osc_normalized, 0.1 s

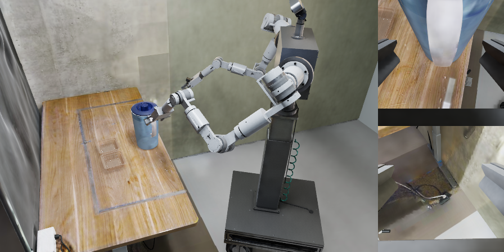R 744 -439 113, 73 1 -68, 1 -100 0, 74. L 759 182 246, 48 -48 -74, -71 -70 -1, 74. Base. Camera 255 1679 1288, 16 -81 -56, -98 -20 0

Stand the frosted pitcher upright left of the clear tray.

[0.000, 0.000, 0.000, 0.000, 0.000, 0.000, -1.00, 0.019, -0.019, -0.003, 0.007, 0.005, -0.002, -1.00, 0.000, 0.000, 0.000]
